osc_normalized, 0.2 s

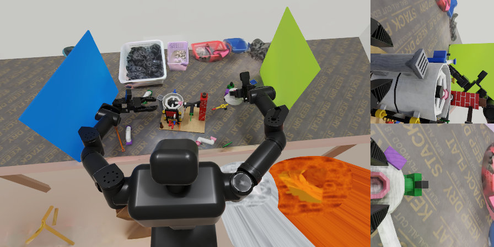R 692 -384 67, 64 17 -75, 22 -97 -3, 57. L 595 144 97, 22 -94 -25, -97 -23 1, 50. Camera -167 -34 1178, 49 0 -87, -3 -100 -1

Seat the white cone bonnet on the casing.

[0.001, 0.000, 0.009, 0.009, -0.004, -0.007, -0.19, 0.000, 0.000, 0.000, 0.000, 0.000, 0.000, -0.05]
